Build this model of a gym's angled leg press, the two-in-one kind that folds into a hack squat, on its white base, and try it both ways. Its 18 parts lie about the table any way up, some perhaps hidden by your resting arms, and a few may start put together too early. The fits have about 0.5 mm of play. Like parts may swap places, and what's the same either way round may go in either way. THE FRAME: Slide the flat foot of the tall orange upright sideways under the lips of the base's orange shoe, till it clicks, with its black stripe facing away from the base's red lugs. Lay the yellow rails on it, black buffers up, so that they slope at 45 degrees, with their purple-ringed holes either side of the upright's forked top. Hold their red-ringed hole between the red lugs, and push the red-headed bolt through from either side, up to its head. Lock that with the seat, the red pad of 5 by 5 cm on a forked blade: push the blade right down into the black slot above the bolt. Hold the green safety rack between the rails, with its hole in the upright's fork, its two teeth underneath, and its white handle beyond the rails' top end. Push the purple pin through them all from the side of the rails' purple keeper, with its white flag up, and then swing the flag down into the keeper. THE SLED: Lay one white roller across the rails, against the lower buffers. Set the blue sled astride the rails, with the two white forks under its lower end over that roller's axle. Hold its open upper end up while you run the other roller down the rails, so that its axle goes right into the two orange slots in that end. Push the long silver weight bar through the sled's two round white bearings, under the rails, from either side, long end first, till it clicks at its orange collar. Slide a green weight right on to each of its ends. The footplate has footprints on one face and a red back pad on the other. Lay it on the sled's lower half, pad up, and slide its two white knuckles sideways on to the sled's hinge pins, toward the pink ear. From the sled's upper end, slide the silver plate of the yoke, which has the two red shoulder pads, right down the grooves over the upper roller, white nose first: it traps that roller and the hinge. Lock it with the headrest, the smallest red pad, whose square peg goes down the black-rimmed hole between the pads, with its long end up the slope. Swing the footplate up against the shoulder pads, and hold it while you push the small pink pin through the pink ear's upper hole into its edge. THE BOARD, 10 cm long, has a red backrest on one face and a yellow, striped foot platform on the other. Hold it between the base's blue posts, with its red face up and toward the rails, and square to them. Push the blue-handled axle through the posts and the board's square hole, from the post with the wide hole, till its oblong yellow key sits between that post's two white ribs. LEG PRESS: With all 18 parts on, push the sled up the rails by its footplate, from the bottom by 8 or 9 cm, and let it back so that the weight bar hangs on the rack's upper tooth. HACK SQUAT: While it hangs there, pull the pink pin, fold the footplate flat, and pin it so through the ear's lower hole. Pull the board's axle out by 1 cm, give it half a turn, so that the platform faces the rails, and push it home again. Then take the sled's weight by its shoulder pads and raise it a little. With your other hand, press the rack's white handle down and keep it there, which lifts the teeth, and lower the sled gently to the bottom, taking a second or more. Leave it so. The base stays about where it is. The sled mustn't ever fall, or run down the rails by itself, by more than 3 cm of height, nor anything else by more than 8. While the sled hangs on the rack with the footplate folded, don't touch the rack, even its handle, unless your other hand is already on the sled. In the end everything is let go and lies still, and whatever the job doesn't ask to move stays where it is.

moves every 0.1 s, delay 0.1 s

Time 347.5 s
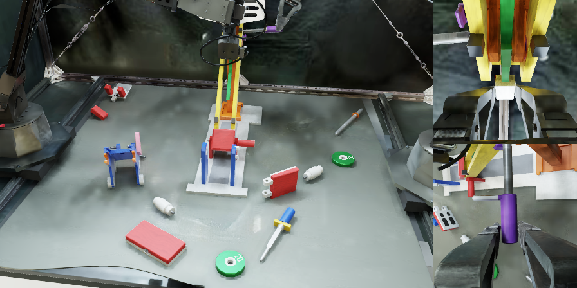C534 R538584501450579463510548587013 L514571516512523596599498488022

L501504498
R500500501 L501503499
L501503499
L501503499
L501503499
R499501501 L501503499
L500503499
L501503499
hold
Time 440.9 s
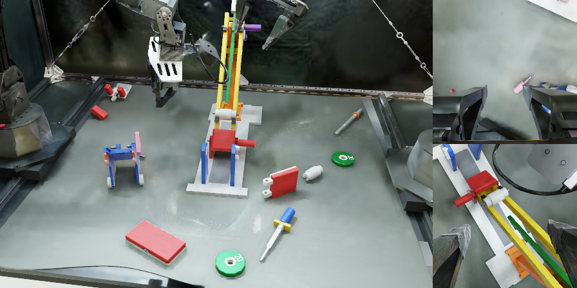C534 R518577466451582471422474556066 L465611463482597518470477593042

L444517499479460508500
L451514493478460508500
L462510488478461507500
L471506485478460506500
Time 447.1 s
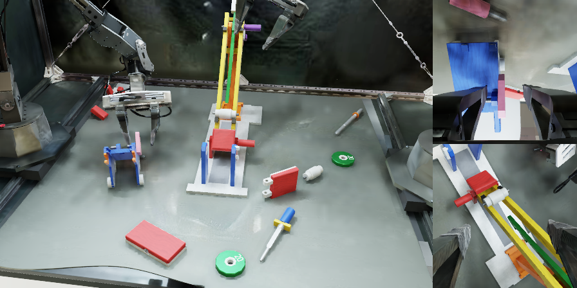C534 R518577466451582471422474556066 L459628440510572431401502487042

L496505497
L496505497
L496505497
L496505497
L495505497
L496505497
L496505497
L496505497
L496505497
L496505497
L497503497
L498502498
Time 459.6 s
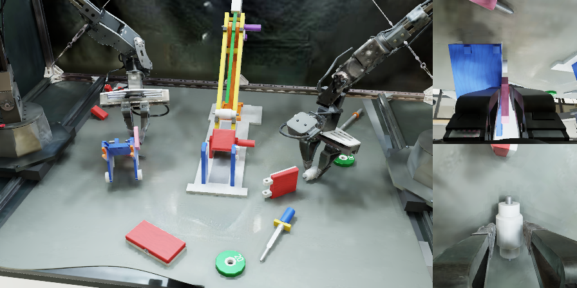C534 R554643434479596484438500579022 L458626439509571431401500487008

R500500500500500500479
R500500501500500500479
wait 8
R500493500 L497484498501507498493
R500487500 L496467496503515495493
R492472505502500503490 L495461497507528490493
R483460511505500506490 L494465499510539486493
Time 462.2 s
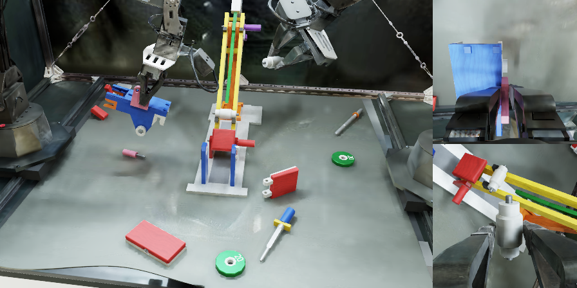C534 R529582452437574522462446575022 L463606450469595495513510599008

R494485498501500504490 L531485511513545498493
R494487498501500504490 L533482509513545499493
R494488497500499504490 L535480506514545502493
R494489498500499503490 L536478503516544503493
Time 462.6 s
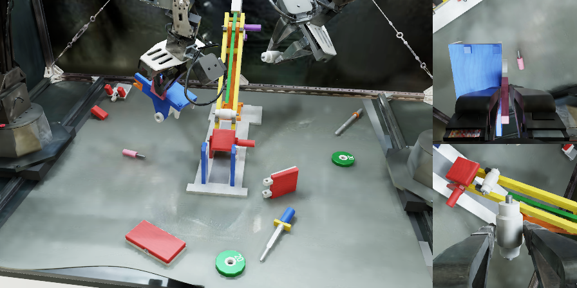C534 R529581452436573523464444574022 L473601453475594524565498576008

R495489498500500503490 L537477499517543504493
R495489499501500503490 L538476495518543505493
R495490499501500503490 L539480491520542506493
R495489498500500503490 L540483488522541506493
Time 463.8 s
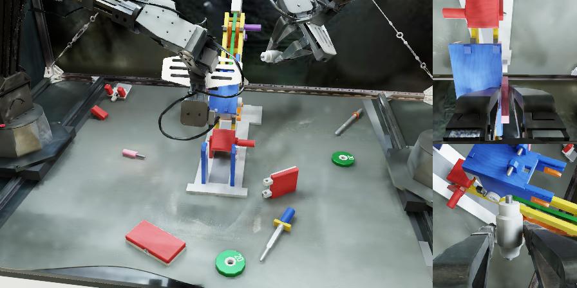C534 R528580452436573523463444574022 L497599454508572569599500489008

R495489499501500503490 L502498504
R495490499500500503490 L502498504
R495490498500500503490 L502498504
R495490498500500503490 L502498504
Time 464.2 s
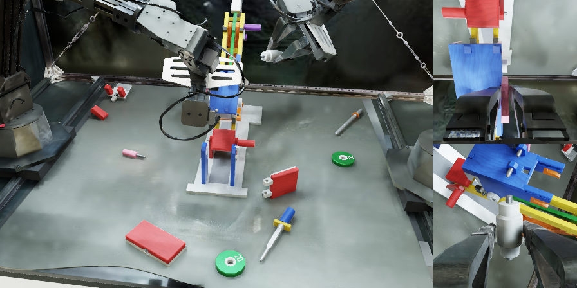C534 R528580452436573523463444574022 L497599454508572569599500489008

R495490498500500503490 L502497504
R495491498500500503490 L502497504
R495490498500500503490 L502498503
R495490498500500503490 L501499502
R495490498500500503490
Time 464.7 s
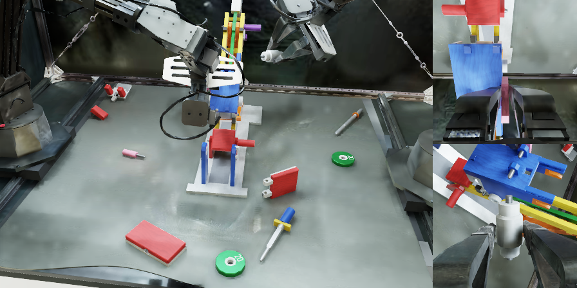C534 R528580452436573523463444574022 L497598455508571570599500488008

R495490498500500503490
R495490498500500503490
R495490498500500503490
R496492499
R497495499
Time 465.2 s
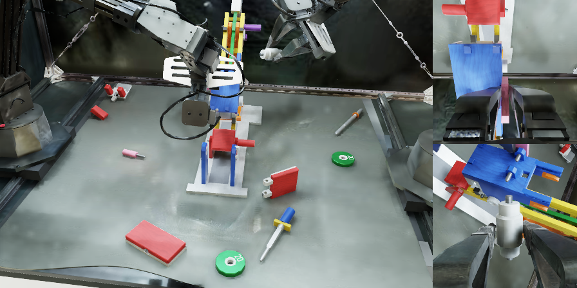C534 R528579452435572523464443574022 L498598455508571570599500488008

R498497499
R499498499
R499498499
R499498500
R499498500
R499498500
R499498500
R499498500
R499498500
R499498500 L500502501
R499498500 L500502502
R499498500 L500503504
L500504504500501500493
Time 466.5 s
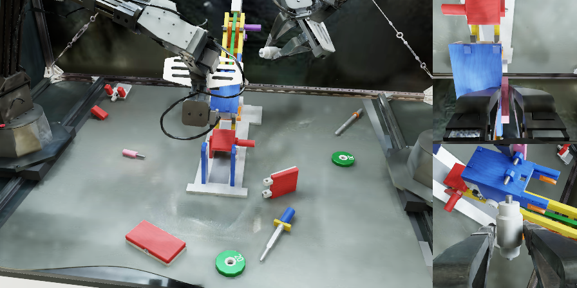C534 R527578452434572523465443574022 L498599455509571570599500488008

L500503503
R499498500
hold
hold
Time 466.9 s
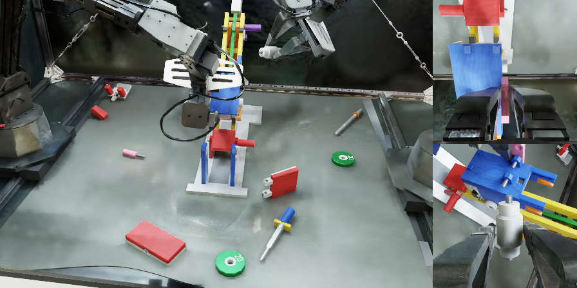C534 R527578452434571523465443574022 L498600456509570570599500487008

L500498500
L500498500
L500498500
L500498500
L500498500
L500498500
L500498500
L500498501
L500498502
L500499502
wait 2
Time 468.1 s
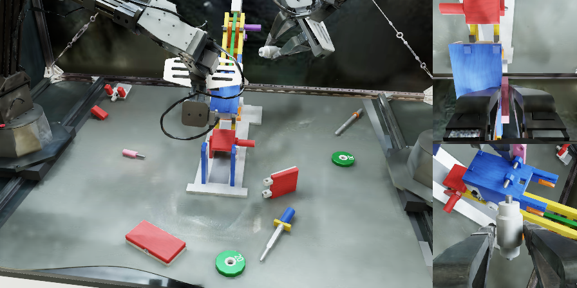C534 R527578452434571523465443574022 L498600457509570570599500487008

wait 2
L500502502
L501504504
L501504504
L501504505
L501506505
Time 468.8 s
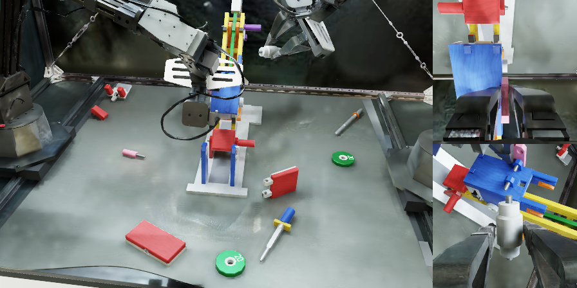C534 R527578452434571523465443574022 L498601458509571570599500487008

L500505504
L500505505
L501506505
L500506504
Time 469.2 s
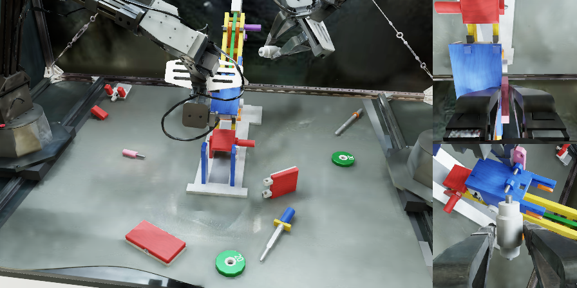C534 R527578452434571523465443574022 L498602459509571570599500486008

L500506504
L500507504
L501505504
L501506505
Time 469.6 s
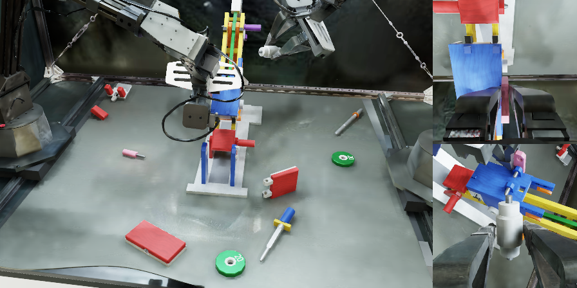C534 R527578452434571523465443574022 L498604461510571570599500486008

L501507505
L501507504
L501508504
L501509504
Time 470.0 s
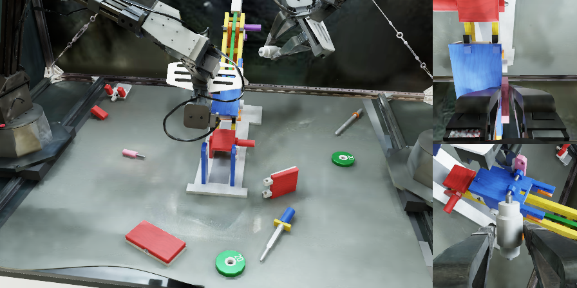C534 R527578452434571523465443574022 L499605462510571570599500486008

L500508504
L501508504
L501509504
L501509505
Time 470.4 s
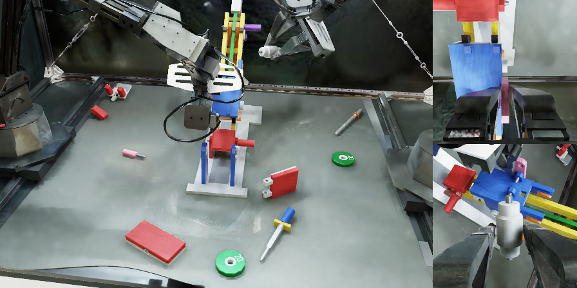C534 R527578452434571523465443574022 L499606463510571570599500486008

L501510505
L501509504
L501507502
L500507501
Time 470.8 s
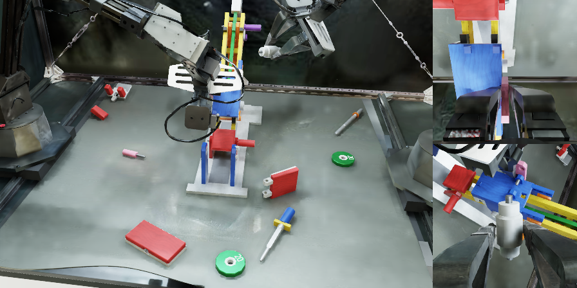C534 R527578452434571523465443574022 L499607465510571570599500486008

L500507501
L500507501
L500506501
L501506501
L501506501
L500506501
L500505500
L500505500
L500505500
L500505500
L500504500
L500504501
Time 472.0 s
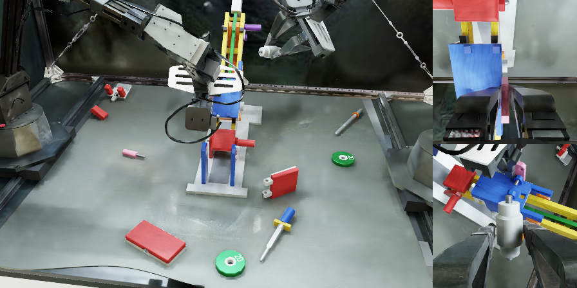C534 R527578452434571523465443574022 L499607465510571570599500486008

L500500500
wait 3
L500501500501500500493
L499500499502500499493
hold
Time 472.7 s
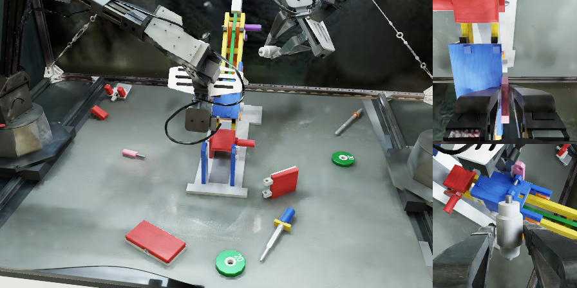C534 R527578452434571523465443574022 L499608464510570571599500486008

hold
hold
hold
hold
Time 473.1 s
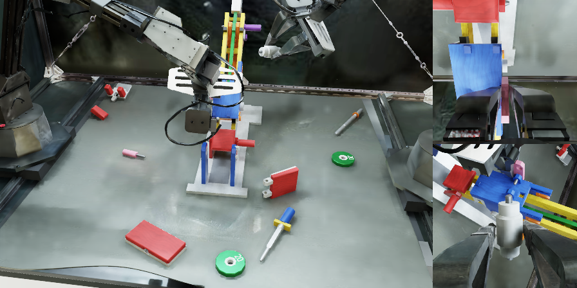C534 R527578452434571523465443574022 L499608464510569571599499487008

hold
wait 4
R495488505498503498490
R490475510496506496490
R482475521493512493490
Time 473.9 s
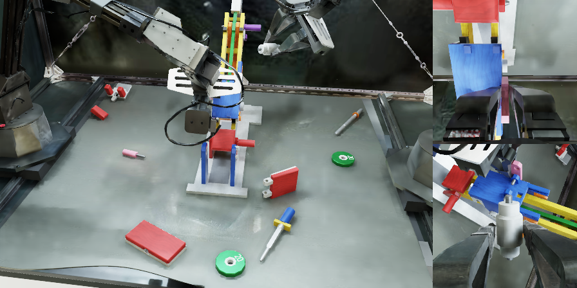C534 R526575452435572524465444575022 L499608464510569572599499486008

R478481530491517491490
R476492540490521490490
R476498544490523490490
R477508549489525489490
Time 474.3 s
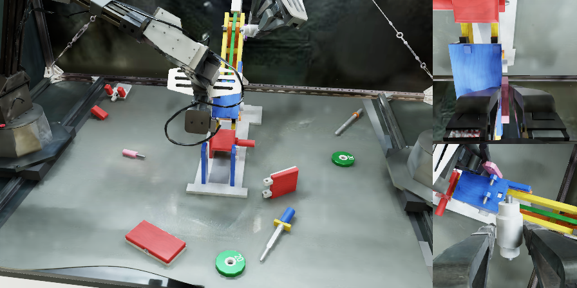C534 R518570462449582527476457587022 L499608464510569572599499486008

R479514551489527489490
R484526549490526489490
R488533547492525490490
R493532533495518493490
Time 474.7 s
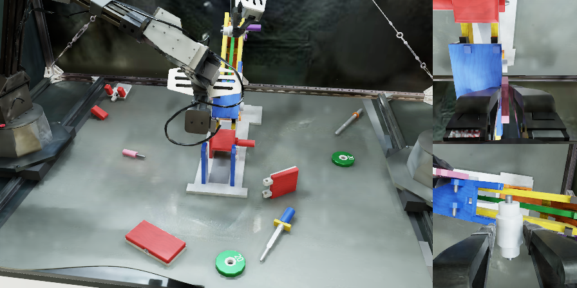C534 R510578478470591528500471596022 L499608464510569572599499486008

R498528521497511496490
R501518510499505499490
R501512505
R504507504
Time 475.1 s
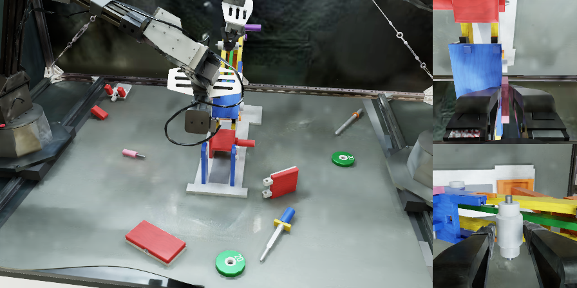C534 R508588484477594527511475596022 L499608464510569572599499486008

R505504504
R505501504
R505500503
R505500503
R505500503
R505500503
R505500503
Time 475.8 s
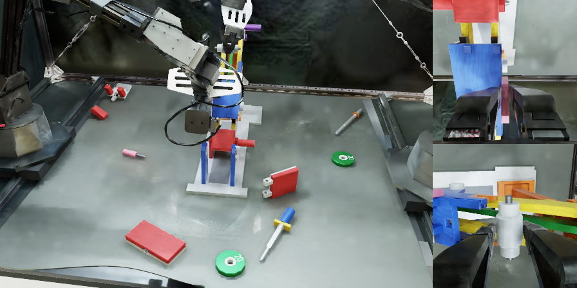C534 R508589485477594527511475596022 L499608464510569572599499486008

R504499502
R503498501
R502497500
R501496501
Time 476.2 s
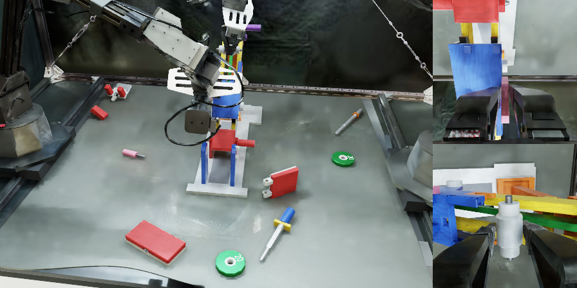C534 R508590485478594527512475596022 L499608464510569572599499486008

R501496500
R501496500
R501496500
R501496500
R501496500
R501496500
R501498500
R501498500
hold
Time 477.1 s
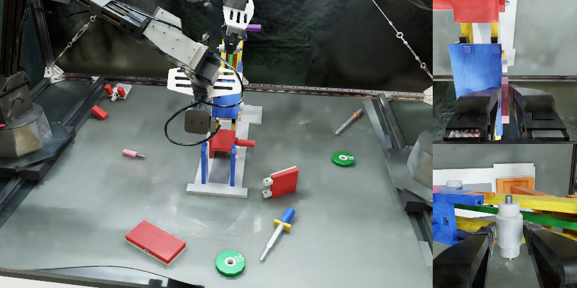C534 R509589485478594527512475596022 L499608464510569572599499486008

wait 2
R500502501
R500503501
R500505500
R500505500
R500505500
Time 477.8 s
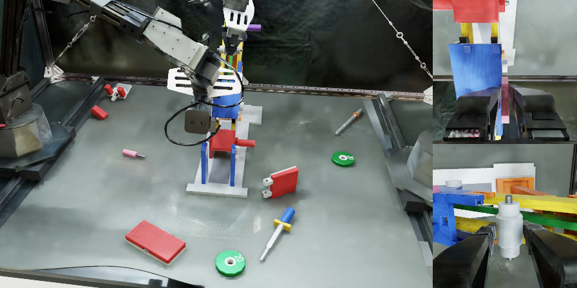C534 R509590485478594527512475596022 L499608464510569572599499486008

R500505500
R500505500500500501490
R500504500
hold
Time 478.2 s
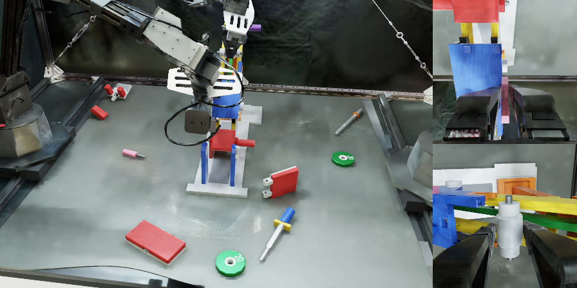C534 R509592485478593528512475596022 L499608464510569572599499486008

hold
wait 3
R500502500
R500504500
R500504500
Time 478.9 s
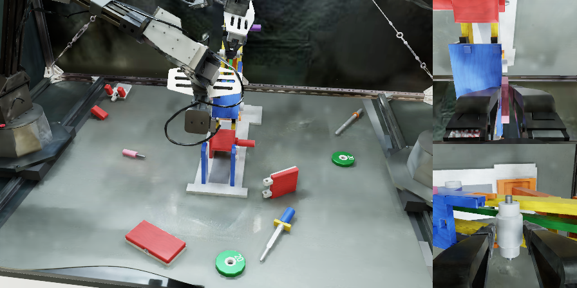C534 R509593485477593528512475596022 L499608464510569572599499486008

R500505500
R500505500
R500505500
R500505500
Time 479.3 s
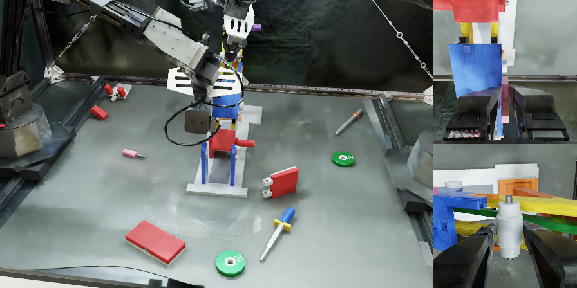C534 R509594485477593527512475596022 L499608464510569572599499486008

R500505500
R499505500
R500505500
R500505500
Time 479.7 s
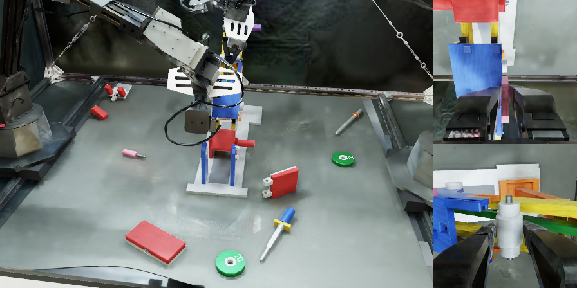C534 R509596485477593527512475596022 L499608464510569572599499486008

R500503501
R500502500
R500502501
R500502501
R500502501
R500502501
R500502501
R500502501
R500502501
R500502500
R500502500
R500502501
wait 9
R500500500
hold
hold
hold
L500500501
L498501502498500501493
hold
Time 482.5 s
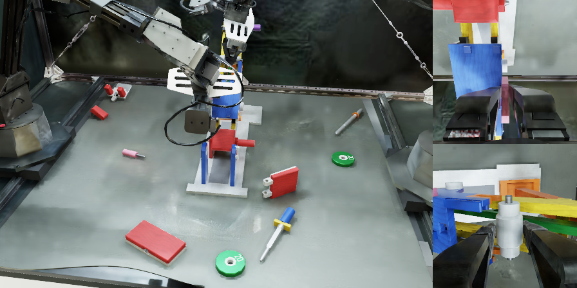C534 R509596485477593527512475596022 L499608464510569572599499486008

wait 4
R500501498
R500503497
R499503495
R499504494
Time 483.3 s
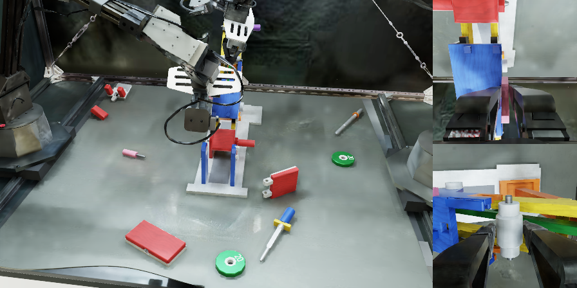C534 R509596485477593528512475596022 L499608465510570570599499486008

R499505493
R499507492
R499507492
R500506492
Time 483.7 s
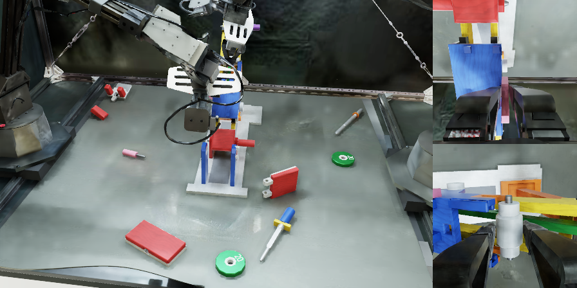C534 R508597484477593528513474596022 L498608465510570570599499486008

R499507491
R499508490
R499508490
R499507491
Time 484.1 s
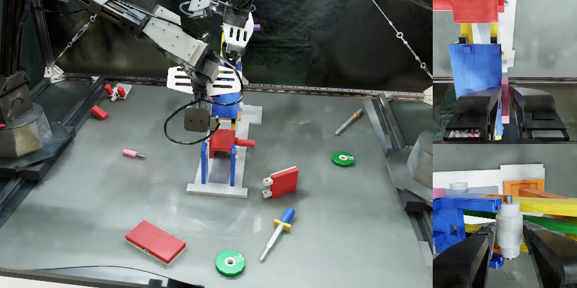C534 R508598483477593528513474596022 L498608465510571570599499486008

R499508491
R500510490
R500500500500500500490
hold
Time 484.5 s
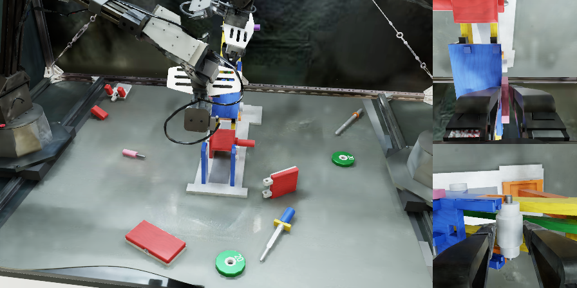C534 R508598483476593529514473595022 L498608465510570570599499486008

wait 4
R499500497
R499500496500498500490
R498500495
R498501494
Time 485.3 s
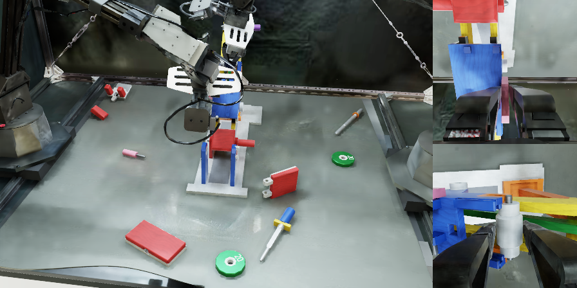C534 R509598483476593529514474595022 L498608465510570570599499486008

R498503492
R498504491
R498504491
R498506490
R498507489
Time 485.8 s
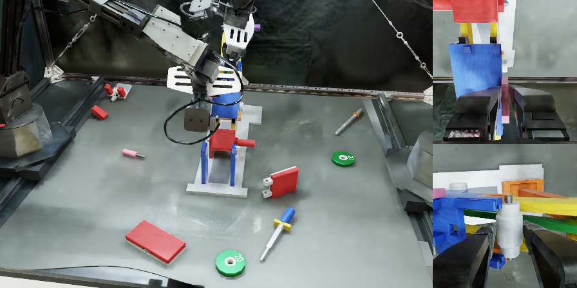C534 R509598483476593529514473595022 L498608465510570570599499486008

R498507489
R497508487
R498510486499498498490
R498510486499498498490
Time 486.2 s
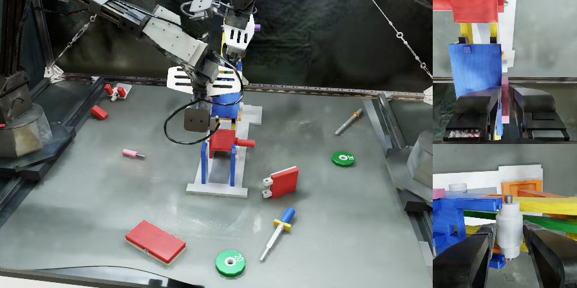C534 R509598483476592530514472595022 L498608465510570570599499486008

R497511485498497498490
R497512483498497499490
R497512483498497499490
R500500500500500500490
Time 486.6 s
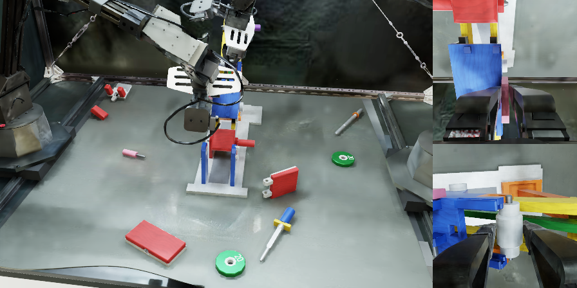C534 R509599483475592531514472595022 L498608465510570570599499486008

R500500500
hold
hold
R500499500500500500514
R500499500500500500511
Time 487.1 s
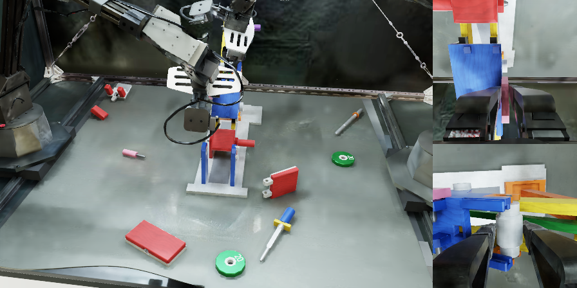C534 R508599482476592530513472595023 L498608465510570570599499486008

R500499499500500501508
R499497498
R498497497
R499497497
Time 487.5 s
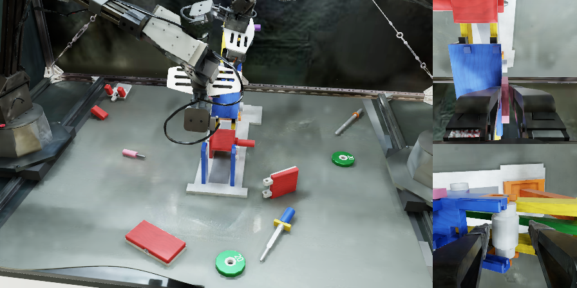C534 R509600483476592530514472595033 L498608465510570570599499486008

R499497497
R499497497
R499497497
R499498497
R500498497
R500498497
R500498498
R500498498
R500497498
R500497498
R500497498
R500497498
R500497498
R500497498
R500497498
R500497498
R500497498
R500497498
R500497498
R500497498
R500498498
hold
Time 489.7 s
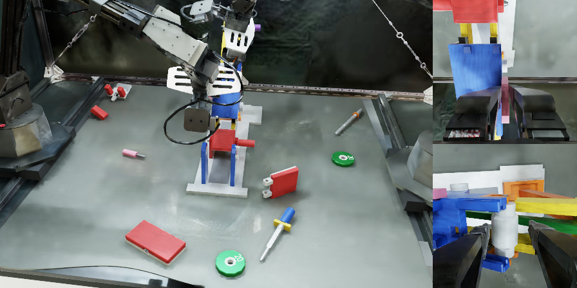C534 R509599483475592531514472595033 L498608465510570570599499486008

hold
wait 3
R501496499
R502492497
R502490497
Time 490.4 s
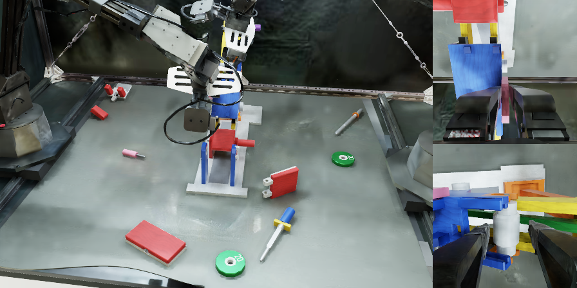C534 R509599482475592531514472595033 L498608465510570570599499486008

R501491497
R501490498
R500489498
R499488498
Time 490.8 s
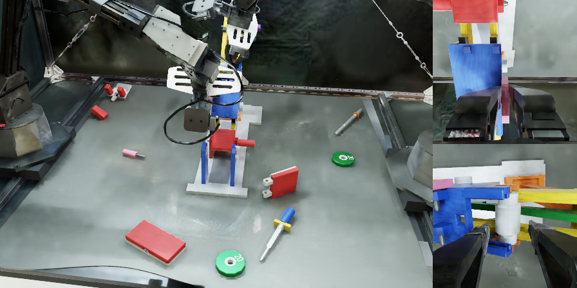C534 R510597481476592530514472595033 L498608465510570570599499486008

R499488499
R498490500
R498491500
R498490500
